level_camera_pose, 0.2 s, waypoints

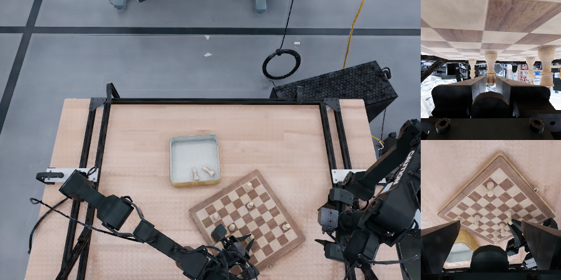R 307 867 107, -37 93 9, -22 0 -97, 79. L 124 1004 82, 73 37 58, -62 0 79, 13. Camera 1069, 0 92 39, 100 0 0
R577717277463593509478500403079 L531751270573537558438500579013

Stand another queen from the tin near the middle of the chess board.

L531751270573537558438499579026
